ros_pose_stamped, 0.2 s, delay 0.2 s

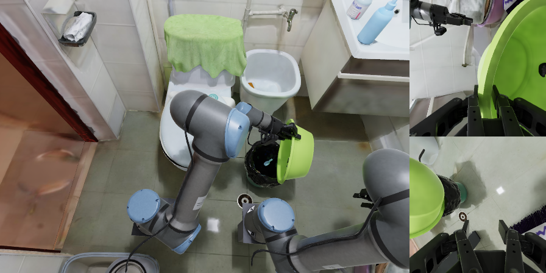R 120 -663 442, 27 35 -90, -55 -71 -44, 53. L 364 -383 534, -15 -90 -42, 7 41 -91, 25. Camera -160 21 1427, 49 1 -87, 6 -100 2
right_pose: {position: {x: 0.1202, y: -0.6630, z: 0.4418}, orientation: {x: -0.921, y: 0.316, z: -0.074, w: 0.216}}
right_gripper: {position: 0.0526}
left_pose: {position: {x: 0.3641, y: -0.3830, z: 0.5339}, orientation: {x: -0.069, y: -0.839, z: 0.538, w: 0.043}}
left_gripper: {position: 0.0246}

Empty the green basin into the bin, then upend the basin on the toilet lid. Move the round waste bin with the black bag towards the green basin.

right_pose: {position: {x: 0.1202, y: -0.6628, z: 0.4418}, orientation: {x: -0.921, y: 0.316, z: -0.074, w: 0.216}}
right_gripper: {position: 0.0522}
left_pose: {position: {x: 0.3696, y: -0.3475, z: 0.5358}, orientation: {x: -0.071, y: -0.808, z: 0.582, w: 0.052}}
left_gripper: {position: 0.0000}
